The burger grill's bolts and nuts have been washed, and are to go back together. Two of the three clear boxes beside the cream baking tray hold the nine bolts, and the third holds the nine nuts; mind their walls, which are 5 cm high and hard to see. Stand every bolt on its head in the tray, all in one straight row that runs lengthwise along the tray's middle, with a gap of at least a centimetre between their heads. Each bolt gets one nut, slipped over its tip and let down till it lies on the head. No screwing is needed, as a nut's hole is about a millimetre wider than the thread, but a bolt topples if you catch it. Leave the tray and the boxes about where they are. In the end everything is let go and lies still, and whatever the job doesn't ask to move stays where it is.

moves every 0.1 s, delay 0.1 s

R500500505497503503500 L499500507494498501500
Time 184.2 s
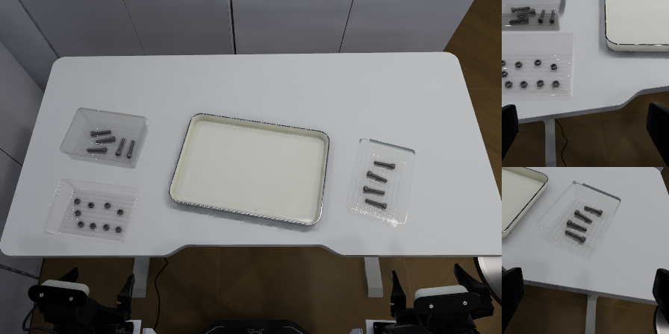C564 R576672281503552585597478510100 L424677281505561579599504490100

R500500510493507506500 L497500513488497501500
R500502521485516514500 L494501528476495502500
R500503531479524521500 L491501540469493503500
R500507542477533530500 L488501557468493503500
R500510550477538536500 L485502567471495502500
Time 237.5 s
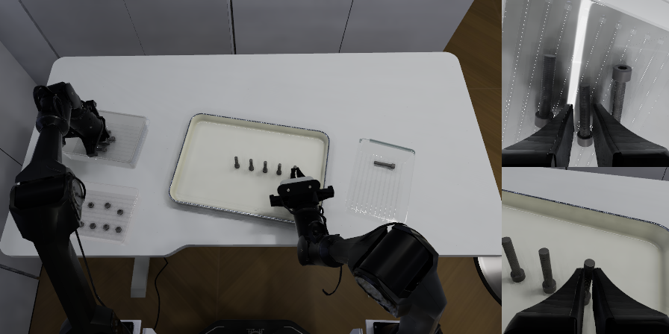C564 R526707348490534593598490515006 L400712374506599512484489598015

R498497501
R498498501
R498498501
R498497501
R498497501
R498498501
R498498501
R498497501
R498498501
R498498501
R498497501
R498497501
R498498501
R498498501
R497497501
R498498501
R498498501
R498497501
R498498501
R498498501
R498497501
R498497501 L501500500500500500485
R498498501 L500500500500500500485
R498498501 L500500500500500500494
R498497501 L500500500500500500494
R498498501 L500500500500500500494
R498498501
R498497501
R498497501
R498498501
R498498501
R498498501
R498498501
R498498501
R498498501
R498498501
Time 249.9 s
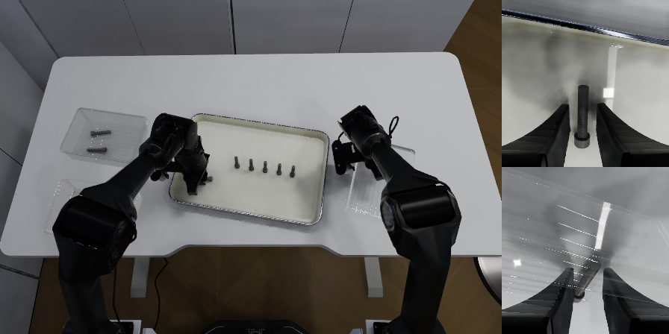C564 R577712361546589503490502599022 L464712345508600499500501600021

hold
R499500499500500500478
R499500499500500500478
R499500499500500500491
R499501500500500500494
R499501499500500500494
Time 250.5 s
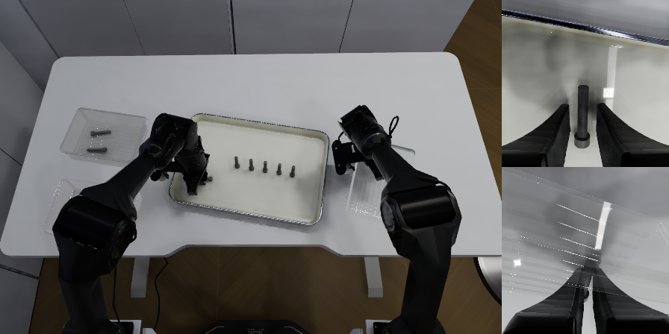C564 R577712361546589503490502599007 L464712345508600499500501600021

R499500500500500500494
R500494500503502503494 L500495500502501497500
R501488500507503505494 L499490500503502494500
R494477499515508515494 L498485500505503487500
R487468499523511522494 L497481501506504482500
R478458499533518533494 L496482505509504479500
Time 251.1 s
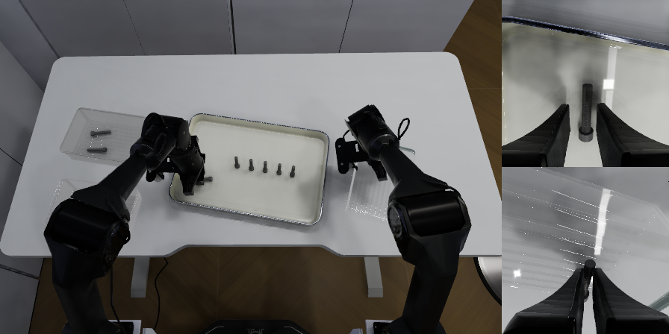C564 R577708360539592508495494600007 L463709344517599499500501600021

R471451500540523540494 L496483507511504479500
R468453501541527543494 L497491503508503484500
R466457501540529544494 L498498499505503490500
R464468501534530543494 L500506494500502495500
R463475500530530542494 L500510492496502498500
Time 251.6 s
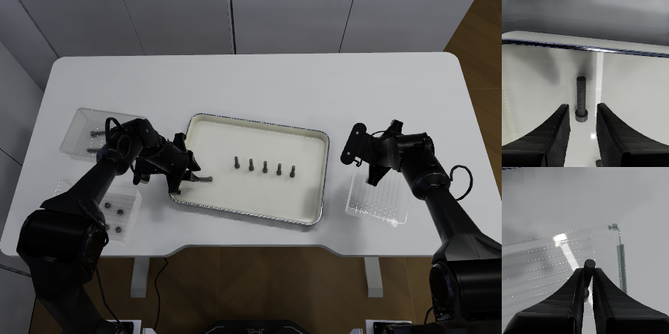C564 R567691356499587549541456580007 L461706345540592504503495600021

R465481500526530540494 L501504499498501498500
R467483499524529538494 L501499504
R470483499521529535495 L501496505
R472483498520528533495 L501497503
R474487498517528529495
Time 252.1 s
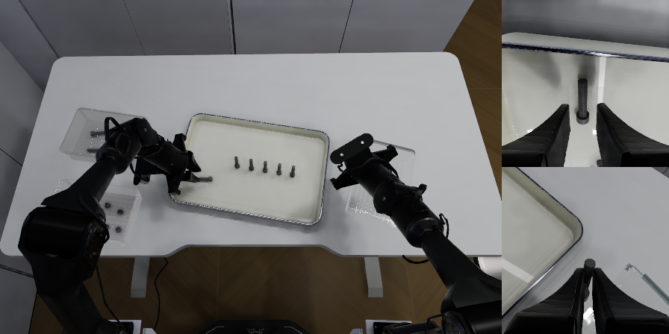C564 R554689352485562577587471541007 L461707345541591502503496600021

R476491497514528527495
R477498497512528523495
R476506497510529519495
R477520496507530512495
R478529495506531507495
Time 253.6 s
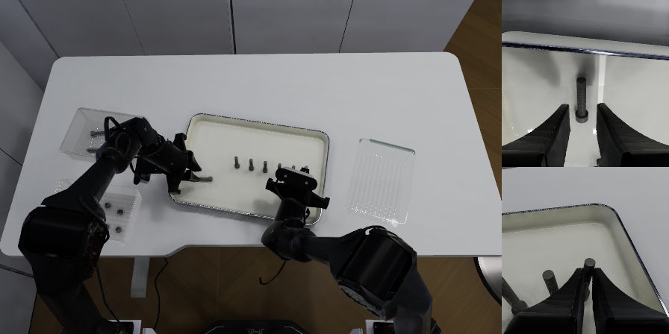C564 R531708346530541586595499467006 L461707345542591502504496600021

R505498498502501498495
R505498498502501498495
R504497498502501498495
R504497499502501498495
R504497499502501498495
R504497499502501498495
R504497499502501498495
R504497499502501498495
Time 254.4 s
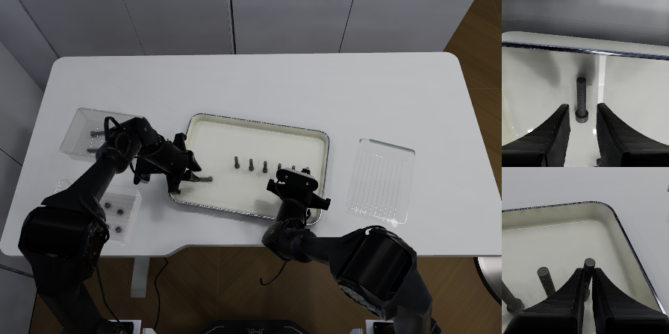C564 R531708345531542586594498467006 L461707345542591502504496600021

R503497499
R501498499
hold
hold
hold
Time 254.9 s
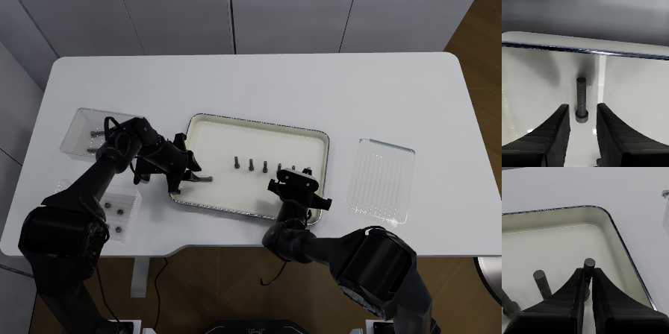C564 R532707345532540586594497466006 L461707345542591502504496600021

R501500500499500498495 L500502500
R501500500498501496495 L500504500499500500500
R502501500497501494495 L500510500497500499500
R501500500496501493495 L500515500495500499500
R500499501497500495495 L500513500495500499500
R499498501 L501509501497500500500
R498498501 L501503502
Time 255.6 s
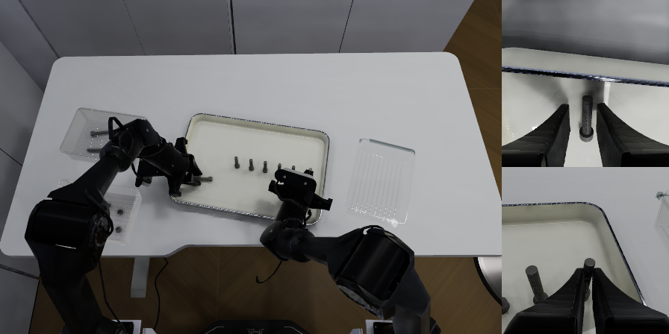C564 R533707345536541584593489465006 L461712344542591497503502600021

R498498502 L501500502
R498498502 L501499502
R498498502 L501499502
R498498502 L501499502
R498498502 L501499502
R498498502 L501499502
R498498501
hold
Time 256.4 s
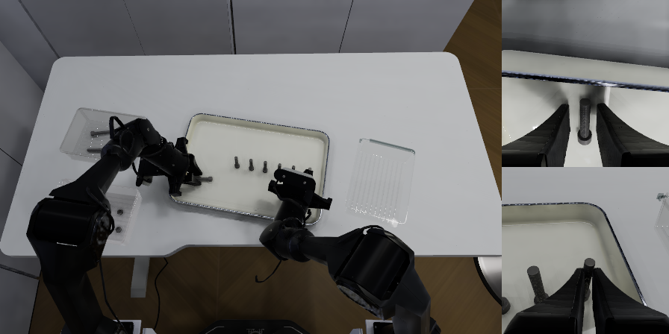C564 R533707345536541584593489466006 L461712345542591497503502600021

hold
hold
hold
L500500499500500500478
L500500499500500500478
L500500500500500500492
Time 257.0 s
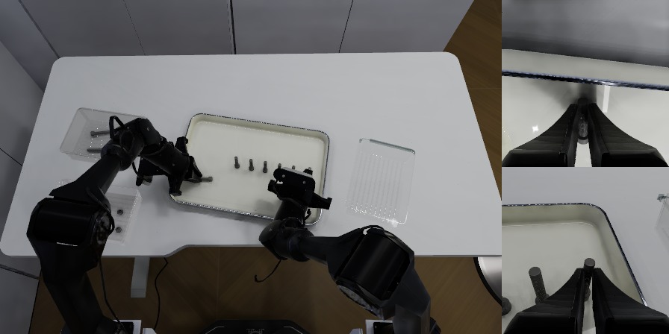C564 R533707345536541584593489466006 L461712345542591497503502600007

L500500499500500500494
L500500499500500500494
L500500499500500500494
R500502500 L500494501506503502494
R500503500 L500488502512507504494
R500504500 L502480505524514509494
R500504500499500499495 L505475508535521513494
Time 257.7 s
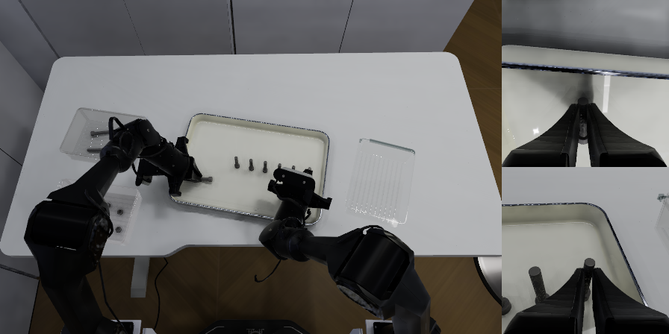C564 R533707345536541584593489466006 L461710345541591501507496600006

R500503500499500499518 L508478511544530518494
R500502500500500500518 L510482514549536522494
R502494498501498501512 L511485515551539525494
R504485495502496503500 L512485516551540527494
R515475487500488509500 L513484516550540528494
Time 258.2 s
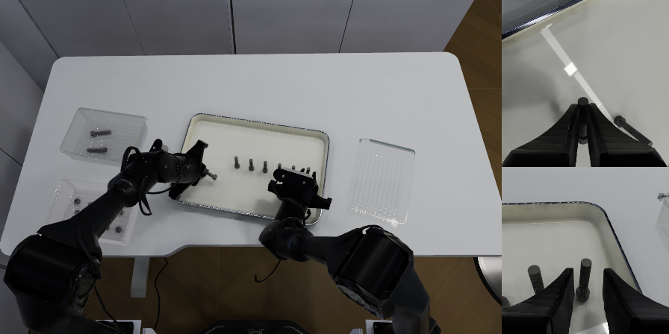C564 R533707345536541584593488466022 L465706347528588539554452569006

R523469481499481515500 L515482515549539528494
R541473476496479520500 L517484514547538527494
R554479474494479523500 L517487513546536527494
R564484473491486519507 L515490513544533526494
R567486471490491513507 L513494513543531526494
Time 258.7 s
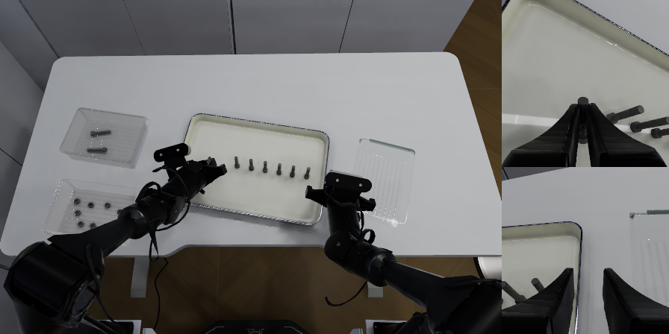C564 R550695338506547588598512486024 L469704353531562572591458496006

R569487472485496502500 L513497510537526522494
R568489473480499495500 L513498507533522518494
R544496479483499493500 L508496505522514511494
R541503480478502490500 L503495504515509507494
R545508481472503487500 L501495503511506505494
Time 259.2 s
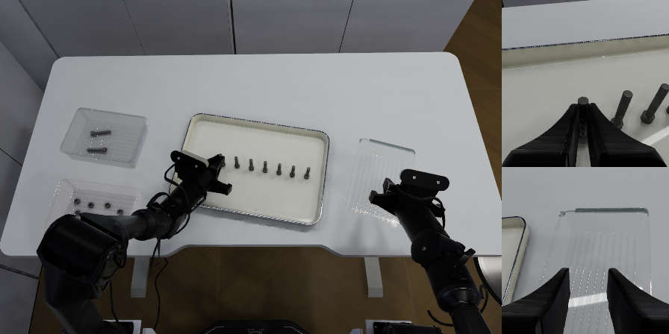C564 R576688329502563578598512488029 L473705357544539581589493455006

R542508483474504488500 L500498502508504503494
R534509485478503489500 L499500501505503502494
R519508489486502494500 L502500499503502500494
R509506493492502499500 L505498497
R503504495495503502500 L505497497
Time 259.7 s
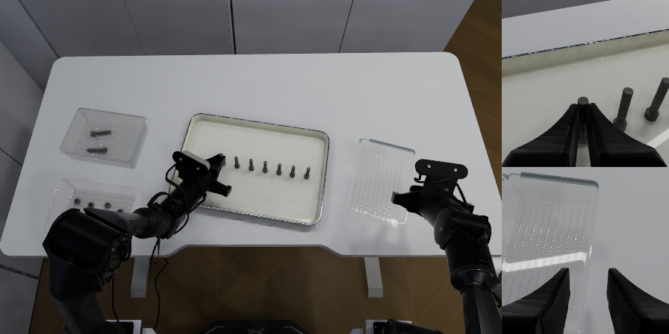C564 R589688324513579559599495485029 L473706358546537581587499451006

R500504497497503504500 L504496498
R500503497497503504500 L501496499
R500504497498503503500 L500496500
R500504497498502502500 L500496500
R501504497498502502500 L500496500
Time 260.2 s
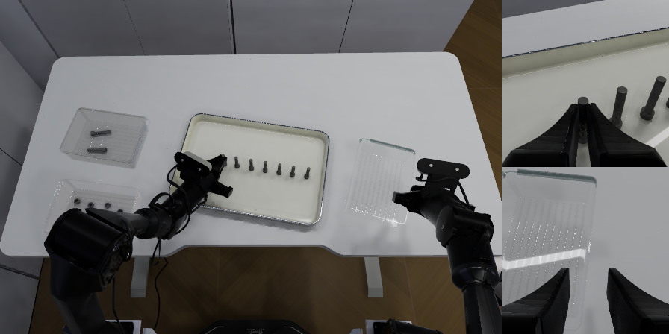C564 R589688324513581558599496483029 L474706357546537581587499450006

R501504497498502502500 L500496500
R501504497498502502500 L500496500
R501504497498502502500 L500496500
R501504497498501501500 L500498499
R501504497498501501500
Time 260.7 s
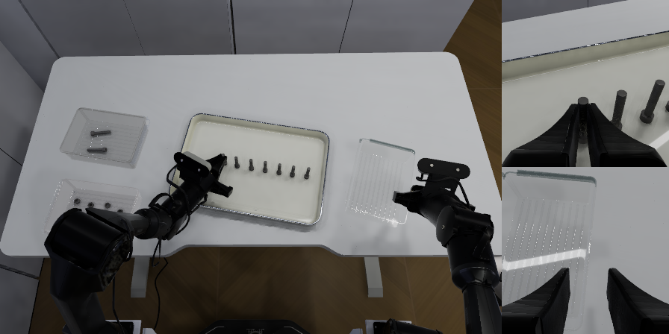C564 R589688324513581558598497483029 L474705357547535581587499450006

R501504497497501501500
R501504497498501501500
R501504497498501501500
R501504497
R501504497
R501504497498501501500
R500503497
R500503498
R500503498
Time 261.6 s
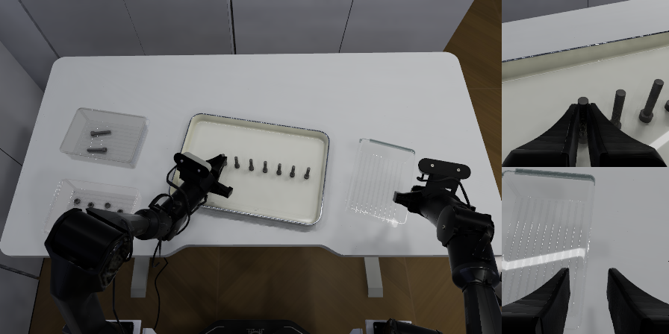C564 R589688323513581557598497482029 L474705357547535581587499450006

R500502499
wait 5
L500501501
L500502501499500499494
L500503500
L500503500
L500503500499500500517
L500502500499500500517
L497497497500501502511
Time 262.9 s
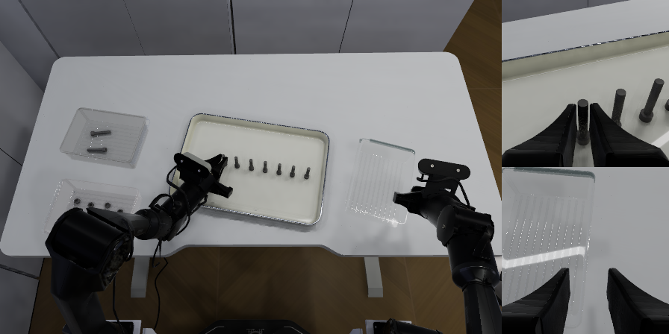C564 R589689323512582556598497482029 L474706357547535581587499450016

L495492494501501503500
L481481495504501512500
L468473497506501521500
L449471508507501536500
L438472516507501548500
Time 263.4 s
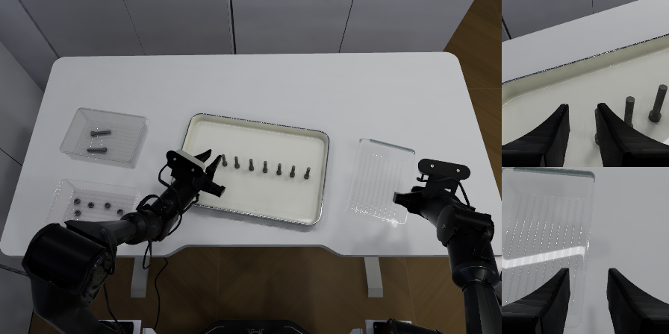C564 R589689323512582556598497482029 L468697356543535583586514451021

L429483522501503558513
L425491525496505563513
L421502525487508565506
L419509524481511565500
L417512523474513562500
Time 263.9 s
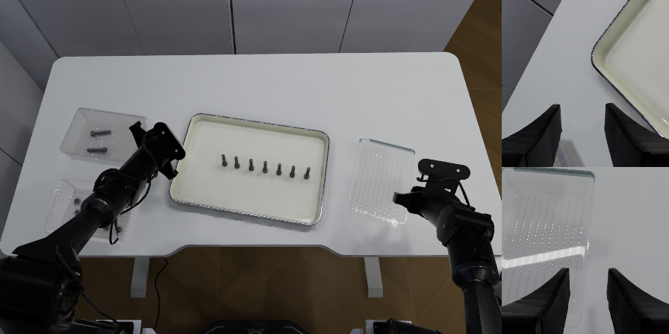C564 R589689323512582556598497482029 L441688367512557581546570444034

L415514522469514560500
L415521520462516555500
L414526518457516551500
L422531514457514542500
L431534509459511534500
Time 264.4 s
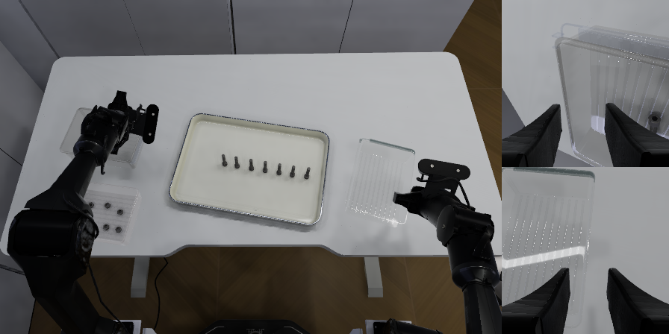C564 R589689323512582556598497482029 L413695382473581552477547415034

L448525504469507524500
L460516501478505517500
L475506497487501510500
L484499496493499506500
L491498495496497502500
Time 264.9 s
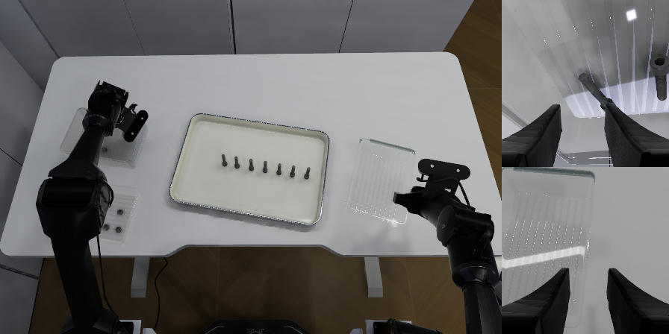C564 R589689323512582556598497482029 L399706387455585529458509410034

L495500494497496499500
L495500494498496499500
L494500494498497500500
L493500494497497500500
L493500494497497501500
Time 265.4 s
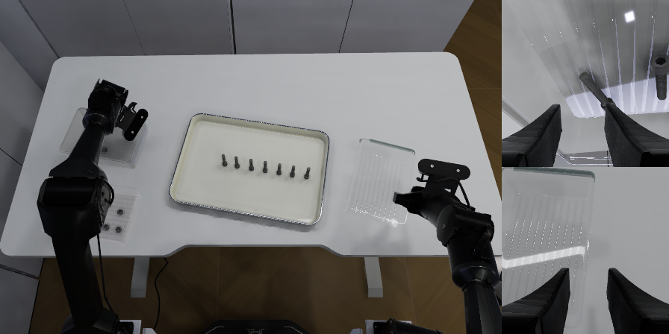C564 R589689323512582556598497482029 L399705387456585528460509409034

L493500494498497501500
L493500494498497501500
L494500495498497501500
L494500494497498501500
L494500494498498501500
L494500494498497501500
L494500495498497500500
L493500494497497501500
L494500494498498501500
L493500494498497501500
L494500494498497500500
L494500494497497501500
L494500494498498501500
L493499495498498501500
L494500495498498501500
L494500494497497501500
L494500494498497500500
L494499495498497500500
L494500494498498501500
L493499495498498501500
L494499495498497501500
L493499494498497501500
L493502494497497501500
L493505494496497501500
L491511492495497500500
L490516491494496500500
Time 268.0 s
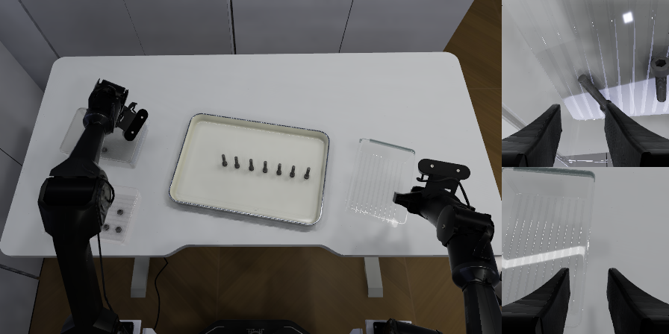C564 R589689323512582556598497482029 L399707387456585527460508409034

L491515491494496500500
L491513491494496500500
L493506493496496501500
L493501494497497501500
L493500494497497501500
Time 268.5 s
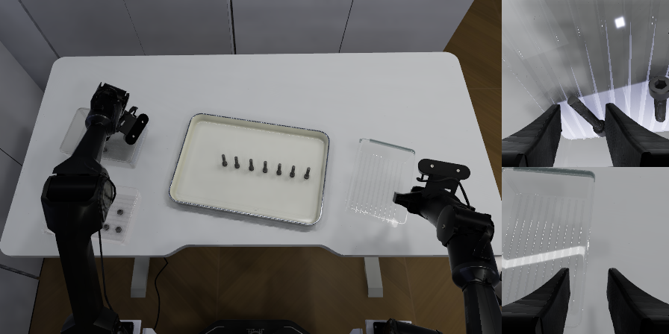C564 R589689323512582556598497482029 L398712386456587523462504408034

L494500494497497501500
L494500494498497501500
L494500494498497501500
L494500494498498501500
L494500494497498501500
L494500494497498501500
L494500494498497501500
L494500494498497501500
L494500494498497501500
L494500494498498501500
L494500494498498501500
L494500494497498501500
L494500494497497501500
L494500494497497501500
L494500494498497501500
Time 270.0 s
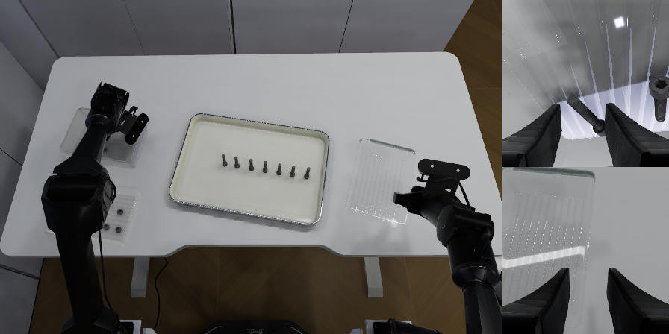C564 R589689323512582556598497482029 L398712386456587522462504408034

L494500494498498501500
L494500494498498501500
L494500494498498501500
L494500493497498501500
L494500493497498501500
L494500493497498501500
L494500494498497501500
L494500494498497501466
L494500494498498501466
L494500494498498501481
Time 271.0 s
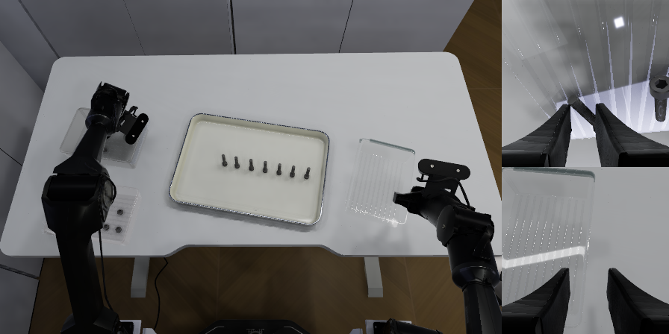C564 R589689323512582556598497482029 L398712386456587522462504408013

L494500494498498501494
L494500493497498501494
L494500493497498501494
L496491493500497500494
L498482494504497499494
L510468491513493493494
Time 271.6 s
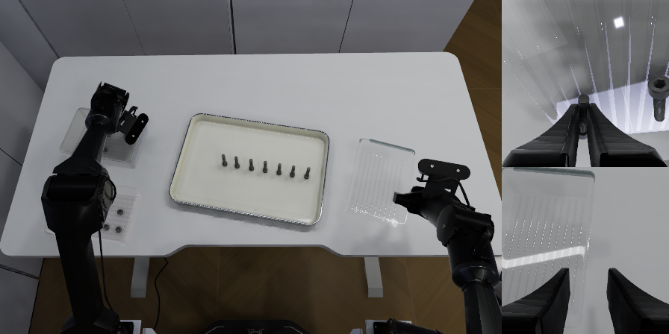C564 R589689323512582556598497482029 L398711386456587522462504408006

L520455489522490488494
L538450487534484477494
L552450486541481469494
L564461485542478459494
L570471484541477453494
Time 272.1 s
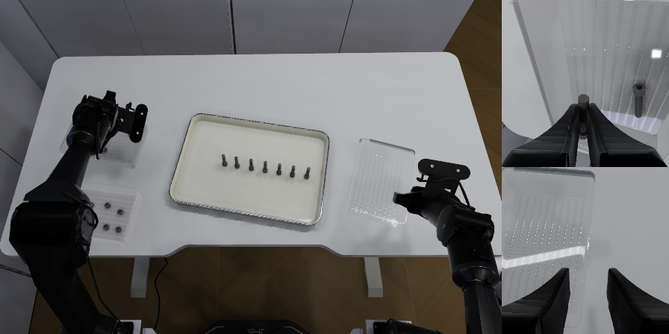C564 R589689323512582556598497482029 L410693379473583549485546413006

L571481483535476447494
L571485483531477443494
L570489484526479441494
L569490484522480439494
L568505483514483440494
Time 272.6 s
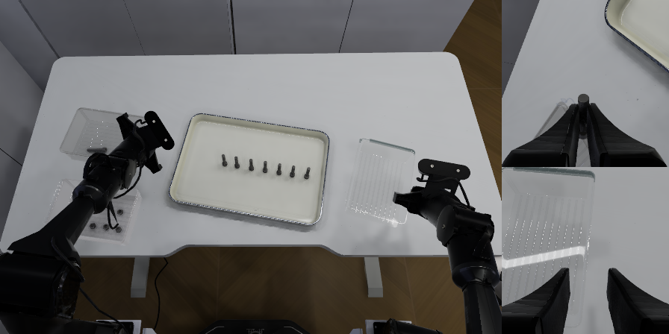C564 R589689323512582556598497482029 L437689368507561579554564445006

L568518483507485440494
L561529485501488448494
L552536487497490456494
L535528491497493469494
L523519494498495479494
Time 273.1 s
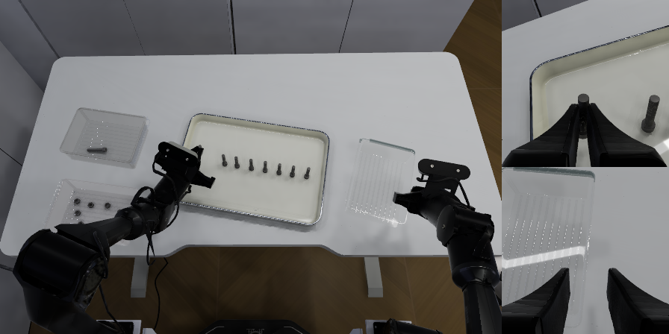C564 R589689323512582556598497482029 L462702360529544585592512463006

L514506501500497488494
L508499507501498493494
L504497507501499496494
L503497506
L500501501499499499494
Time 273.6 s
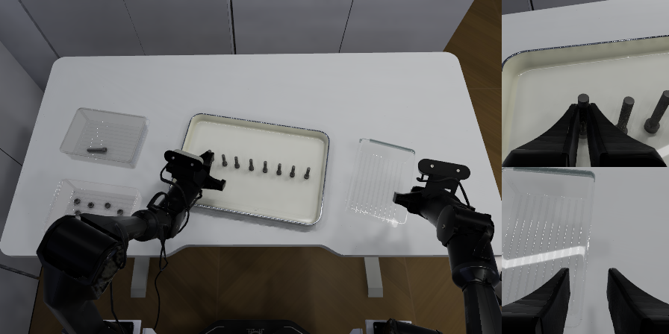C564 R589689323512582556598497482029 L466705359531540586594500466006

L498506497498500500494
L499505497
L499505498
L500503499
L500502500
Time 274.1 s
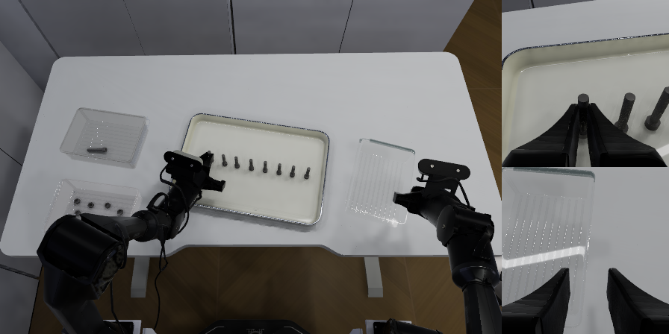C564 R589689323512582556598497482029 L466706359531541586594499466006

L500502500
L500502500
L500502500
L500502499
L501502499
L501502499
L500502500
L500502500
hold
L501502500
L501502500
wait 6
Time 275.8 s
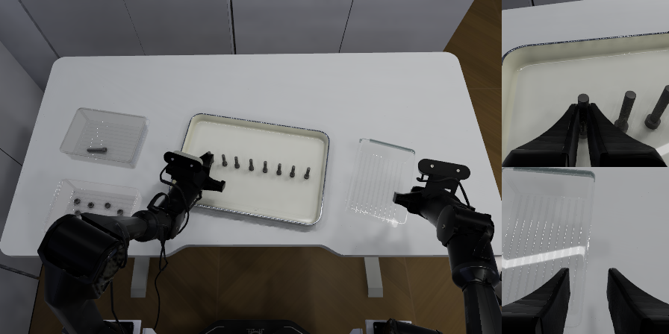C564 R589689323512582556598497482029 L466706358531541586594499466006

hold
L500501500
L500503500499500500494
L500503500
hold
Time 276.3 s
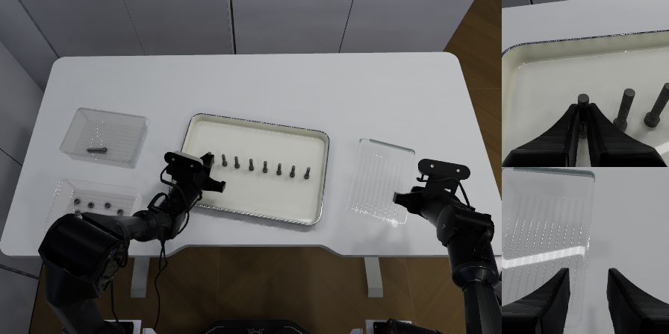C564 R589689323512582556598497482029 L466707358531542585594499466006

L500501500500500500517
L500501500500500500517
L496493497499499499512
L492485494499499497500
L477473493495493492500
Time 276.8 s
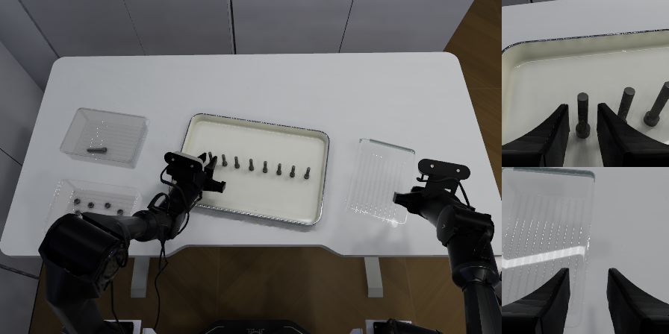C564 R589689323512582556598497482029 L466706358532542585594498466022

L463465493491488487500
L446468499483479482500
L435475504477473479500
L428491508472466480500
L426502510469462481500
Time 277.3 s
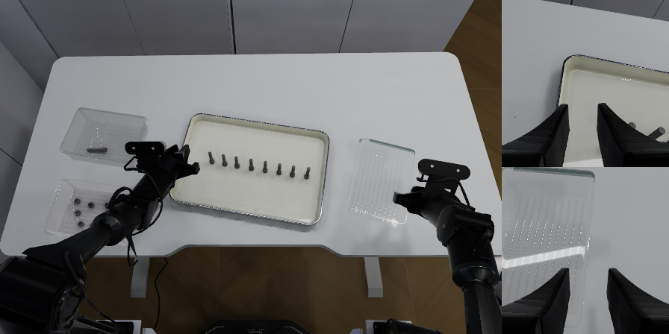C564 R589689323512582556598497482029 L448694358520552583596473494022

L431506508470462484500
L450504504479470488500
L446505503479466491500
L436504506478459494500
L425502507476450493500
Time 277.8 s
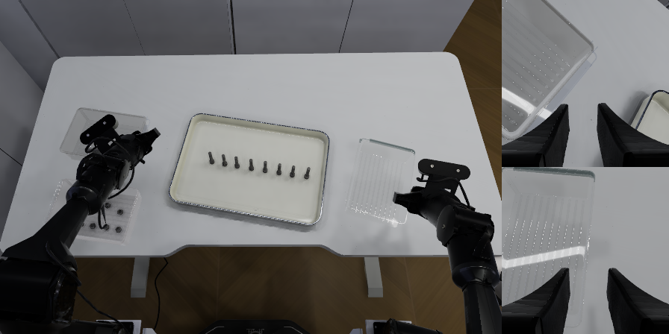C564 R589689323512582556598497482029 L425694362495576564579464550022

L423507504477445496500
L425512502478444499500
L436523499481451503500
L446531497482459506500
L465529495486473505500
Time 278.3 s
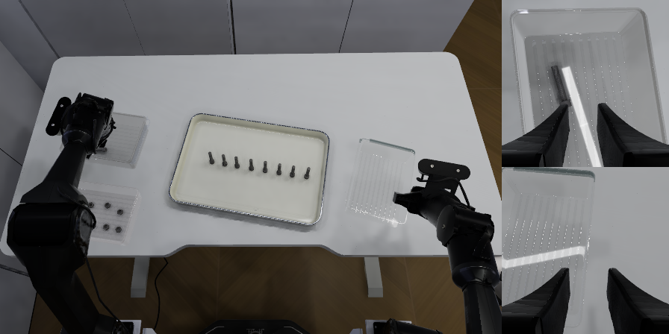C564 R589689323512582556598497482029 L400698368463590524523484596022

L480522494490484503500
L493512494494491499500
L499504495497494497500
L500500495498496498500
L500500494498497498500
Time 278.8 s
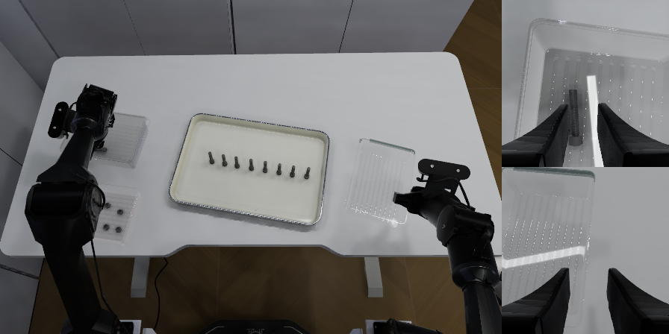C564 R589689323512582556598497482029 L395706368458590508505493600022

L500500494498497499500
L500500495498498499500
L499500495
L499500495
L499500495
L499500495
L499500495
L499500495
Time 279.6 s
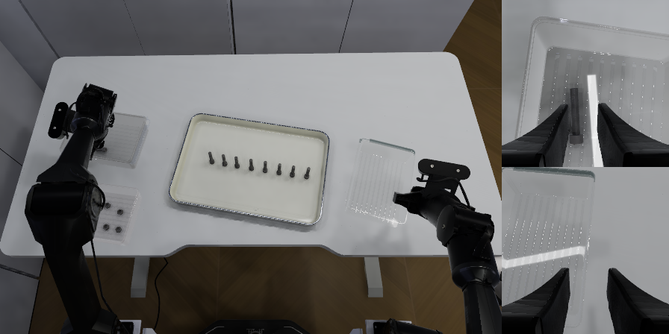C564 R589689323512582556598497482029 L395706368459591508504494600022

L500500496
L500499497
L500499497
L500500497
L500500497
L500500497
L500500497
L500500497
L500500497
L500500497
L499500498
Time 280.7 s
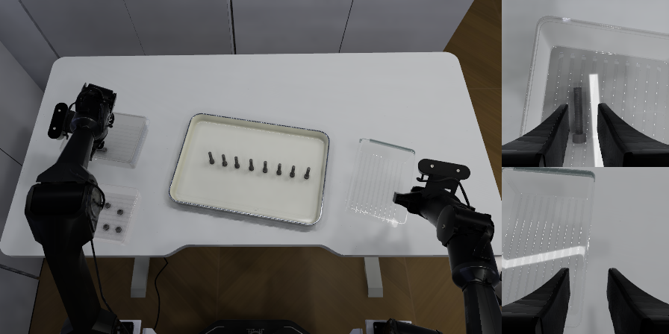C564 R589689323512582556598497482029 L395706367459591506503495600022

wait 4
L500503499
L500506499499499499500
L500513499497499499500
L500519499495498499500
L500518499496499499500
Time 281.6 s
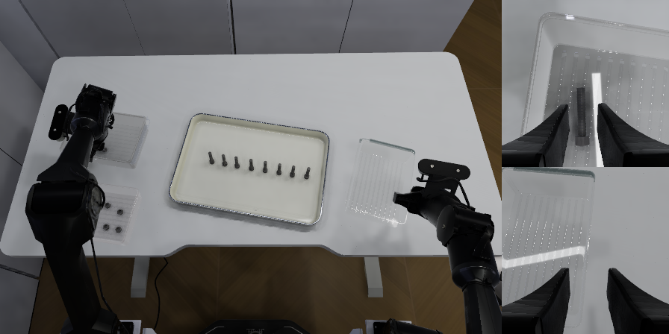C564 R589689323512582556598497482029 L395708367460591504502497600022

L500513499497499499500
L500507500
L500502500
hold
hold
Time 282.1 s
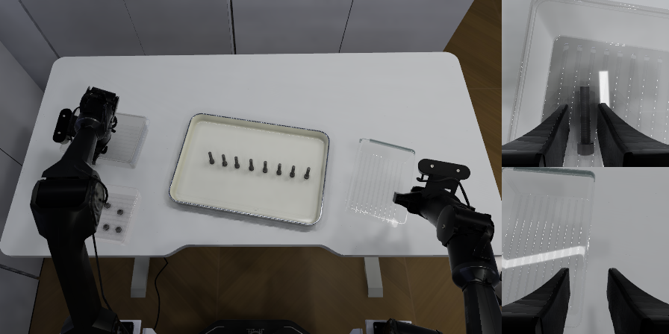C564 R589689323512582556598497482029 L395712367460592500501500600022

hold
L500500500500500500477
L500500500500500500477
L500500500500500500491
L500500500500500500494
L500500500500500500494
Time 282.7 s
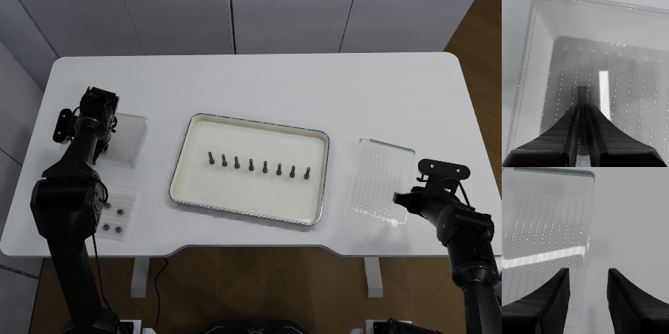C564 R589689323512582556598497482029 L395712367460592500501500600006

L500500500500500500494
L500493499
L500487498502500500494
L501473498505500500494
L502461498509501501494
L514456496510504502494
L524457495510506502494
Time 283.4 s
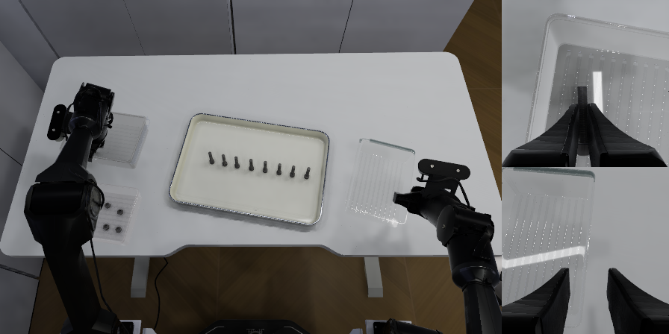C564 R589689323512582556598497482029 L395704366460592505500495600006

L542470491508509501494
L555481486505512501494
L565491481503514501494
L570496479502515500494
L573498478503516500494
